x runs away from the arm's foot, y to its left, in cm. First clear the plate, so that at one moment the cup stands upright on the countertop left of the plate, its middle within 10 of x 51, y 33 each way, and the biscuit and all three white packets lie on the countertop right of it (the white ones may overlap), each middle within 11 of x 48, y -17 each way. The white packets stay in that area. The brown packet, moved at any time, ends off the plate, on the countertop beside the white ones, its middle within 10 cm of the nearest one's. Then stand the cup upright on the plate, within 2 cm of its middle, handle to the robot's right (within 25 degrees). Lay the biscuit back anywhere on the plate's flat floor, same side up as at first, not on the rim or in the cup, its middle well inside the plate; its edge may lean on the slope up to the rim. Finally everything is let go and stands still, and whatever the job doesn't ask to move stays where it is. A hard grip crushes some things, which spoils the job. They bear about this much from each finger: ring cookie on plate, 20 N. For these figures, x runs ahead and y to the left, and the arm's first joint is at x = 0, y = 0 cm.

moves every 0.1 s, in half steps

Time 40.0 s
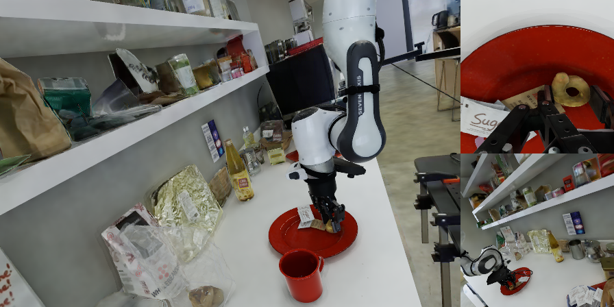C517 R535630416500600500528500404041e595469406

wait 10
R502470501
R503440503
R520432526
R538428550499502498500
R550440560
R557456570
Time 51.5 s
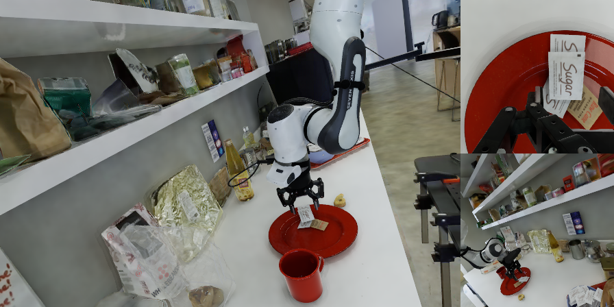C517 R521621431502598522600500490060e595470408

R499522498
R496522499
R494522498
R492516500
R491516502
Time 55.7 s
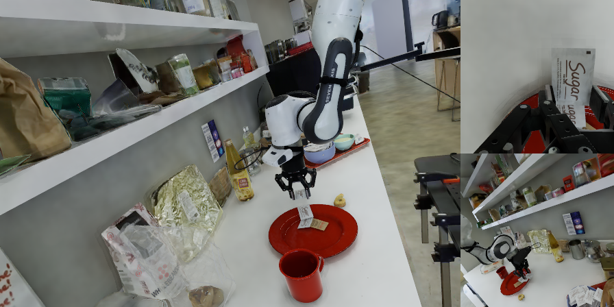C517 R523619450500599511596503473039e600472419

R506508543482508497490
R502528521482506497490
R498540499482506497490
R497548489484504498490
R496546486484504499490
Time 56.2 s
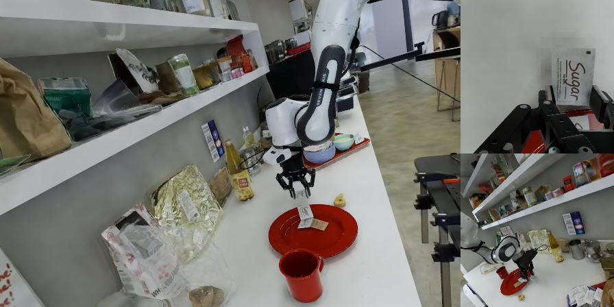C517 R525624456501600505594501467039e600476425

R495532488487502501490
R494524492489502501490
R491518493491500502490
R491518493491500502490
R492518492493498502490
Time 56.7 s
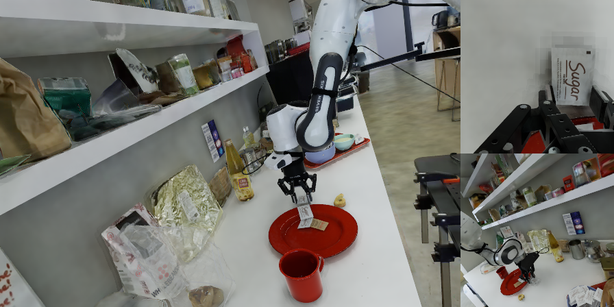C517 R525628456501600503594500466039e598479427

R494520492493498502490
R495522495493498502490
R495516496494498500490
R496512499
R496506499
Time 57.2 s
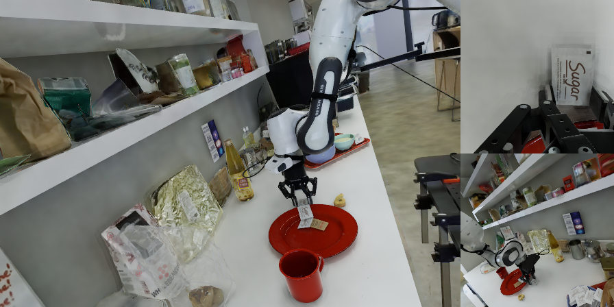C517 R524631455501600502594500466039e597481428

R496502499
hold
hold
R499500498496498501514
R501500496496498501510
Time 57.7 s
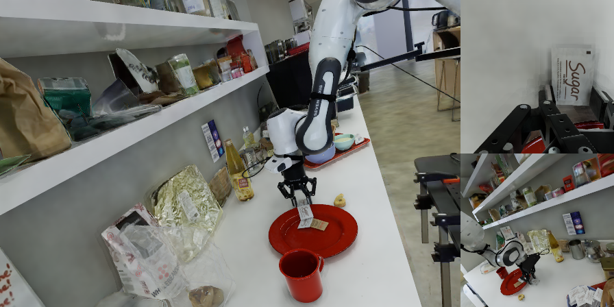C517 R524632455501600501594500466039e597482428

R501500496498500501510
hold
R500468492507492498500
R499438487516482496500
R496430463522474496510
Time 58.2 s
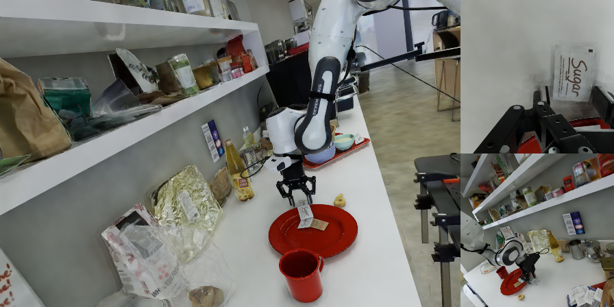C517 R522630455500600502595501470050e597481427

R501432444525472493510
R510444434526476491509
R517456438523482492500
R523468463519490493500
R524474475516494494500
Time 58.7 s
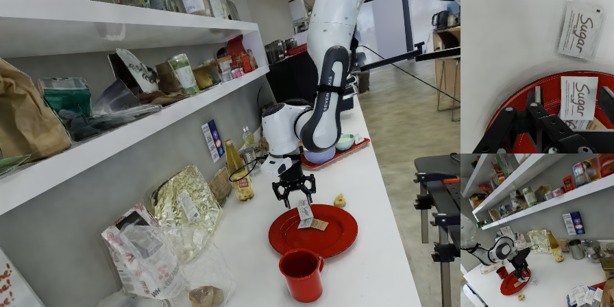C517 R519623443501599511599501485060e596475418

R523478486516496494500
R520480487516498496500
R519480485516498496500
R518480482516498496500
R517480484513498497500
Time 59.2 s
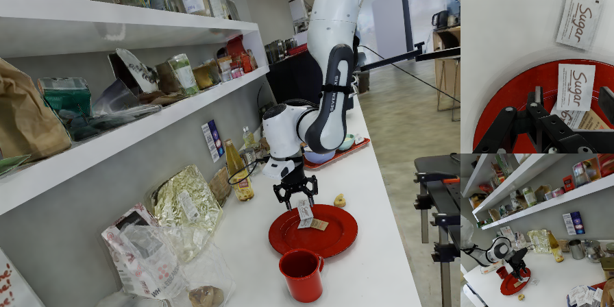C517 R520623440502599514599500489060e595473415

R516478486513498497500
R516478488513498497500
R516480494513500497500
R517480499511502499500
R518482503511504499500
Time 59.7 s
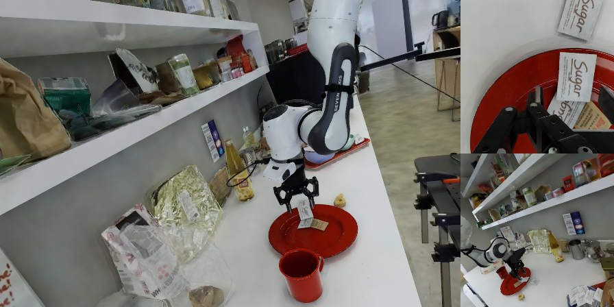C517 R519622437502599516600500492060e594473412

R519482505511504499500
R517482507511504499500
R517482505509504498500
R514482502507504498500
R510486501504504499500
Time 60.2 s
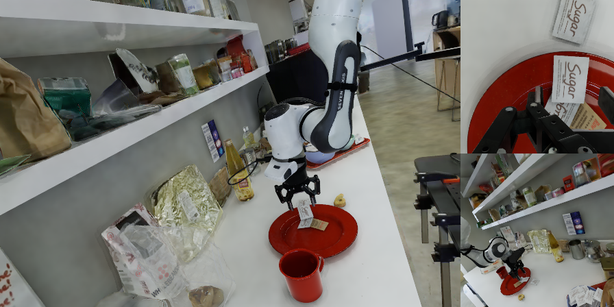C517 R521621437502598520600499491060e595471411

R506492500
hold
hold
R499504502
R498504501
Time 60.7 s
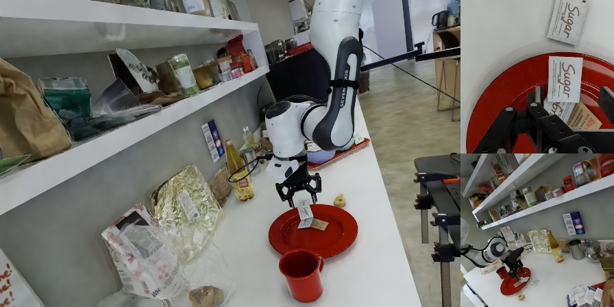C517 R522620437503598521599499490060e596470410

R496504501
R496504501
R496504501
R496504501
R496504501
R496504501
R496504501
R496504501
R496504501
R496504501
R496502499
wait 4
R501506498
R501512498
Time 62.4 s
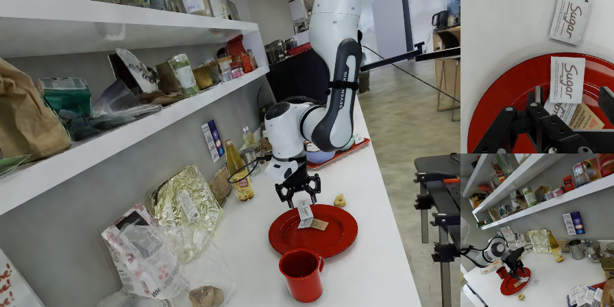C517 R522620437503598521599499490060e595471411

R502516501
R500520500
R499522502
R497522503
R496524505
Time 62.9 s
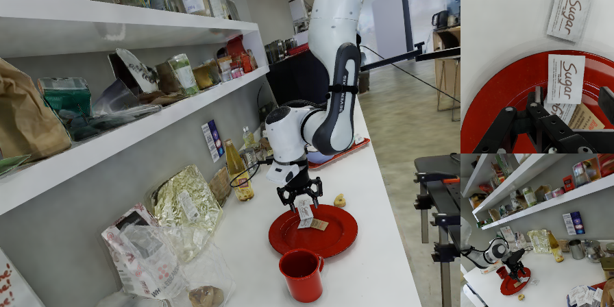C517 R522624437504598520599498490060e594473412

R495524505
R495524505
R495524505
R493522504
R493516504
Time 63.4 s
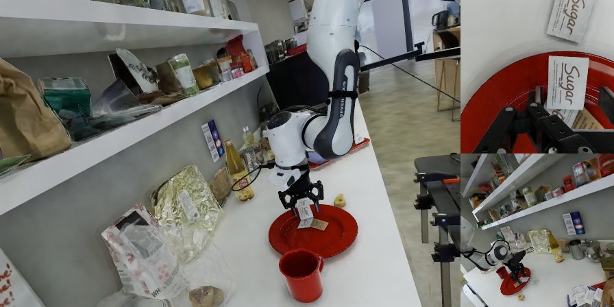C517 R523627437504598519600497491060e592475413

R493510502
R493504502503500505500
R493502502505500505500
R493500502505500505500
R494500500
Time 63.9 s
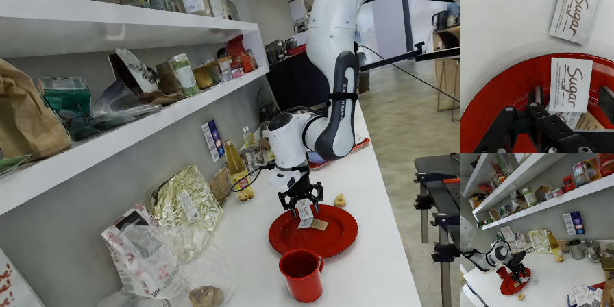C517 R522628438503598520600499491060e592475413

hold
hold
hold
R504500499
R504500501
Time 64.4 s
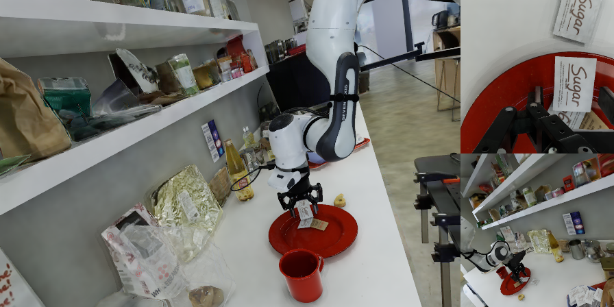C517 R521628438502598521600500491060e591476412

R504500499
R504500499
hold
hold
hold
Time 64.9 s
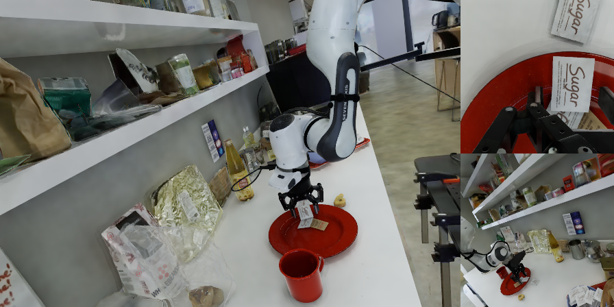C517 R522629437502598521600500491060e591476412

R500498500500500500460
R500498500500500500460
R500498500500500500462
R500498500500500500472
R500498500500500500479
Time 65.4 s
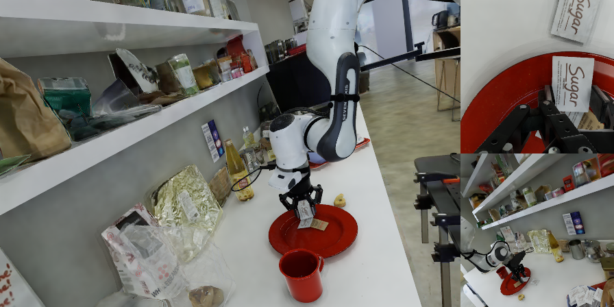C517 R522629437502598521600500491040e591475412

R500498500500500500479
R500498500500500500480
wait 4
R505464505494506500490
R508430508489512501490
R529430531487516503490
R554440551485516500490
R576460561484516498490
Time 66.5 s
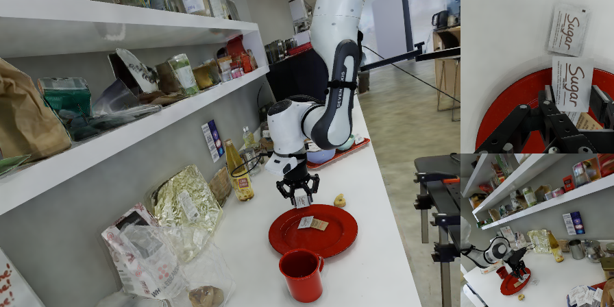C517 R522621442500598517599503483040e597471414

R565480541487510496490
R562490538487508496490
R558496537486508498490
R560498544484510499490
R548496535485508500490
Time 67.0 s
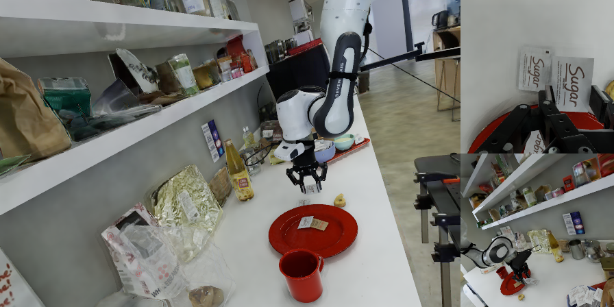C517 R535619454502599511597501474040e605468419

R549504541485508502490
R547510538484510504490
R542514535484510504490
R528530520486508504490
R511542505486506504490
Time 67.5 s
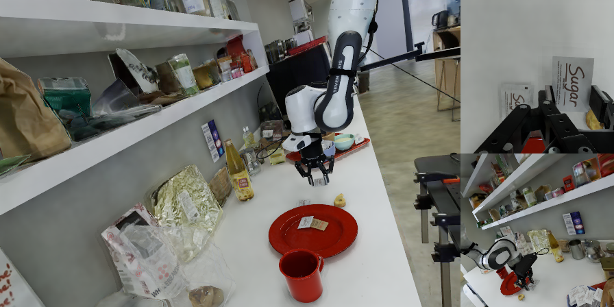C517 R545620463502600506594500467040e610469424

R496552491486504504490
R489552487489502503490
R486540490491500504490
R484534498493500502490
R485530502495500503490
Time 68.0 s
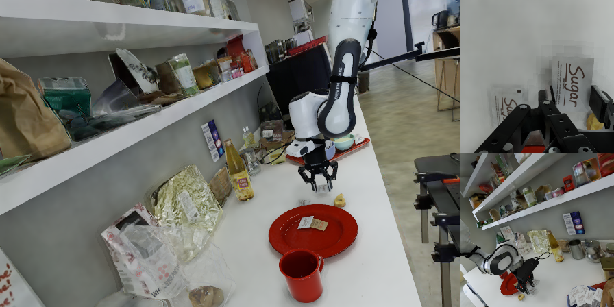C517 R545626461501600502594499465040e609472428

R486530504
R488534505
R488534505
R488534505
R488528505
